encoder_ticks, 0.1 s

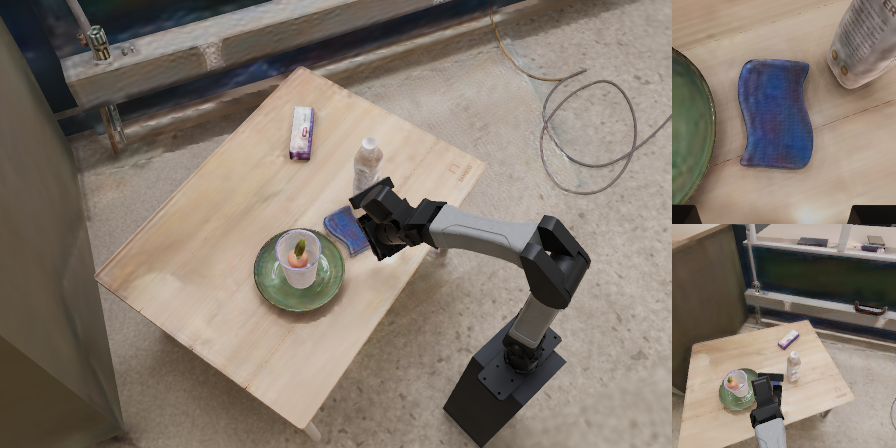R joints 14 92 64 -31 10 18, 356 71 77, 53 -5 -84, -11 -99 -1, 29. Camera -65 576 1311, 37 -33 -87, -66 -75 0
2208,3094,2772,1697,2167,2251,29

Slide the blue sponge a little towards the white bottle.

2217,3068,2773,1665,2176,2259,29
